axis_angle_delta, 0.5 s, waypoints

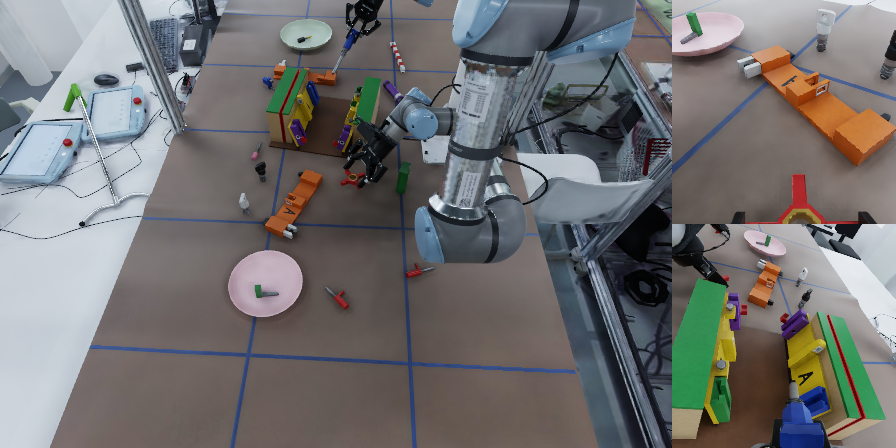R 379 -227 240, 46 62 -64, 89 -27 37, 26. L 365 237 46, 60 37 -71, 52 -86 0, 84. Camera 377 1112 1026, 3 -58 -82, -100 -4 0

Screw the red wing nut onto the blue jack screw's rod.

right position: -0.1 0.0 0.0; rotation: -0.46 -0.61 0.64 35.2; gripper: 0.0
left position: 0.3 -1.2 3.9; rotation: -1.00 0.01 -0.10 7.7; gripper: 4.4
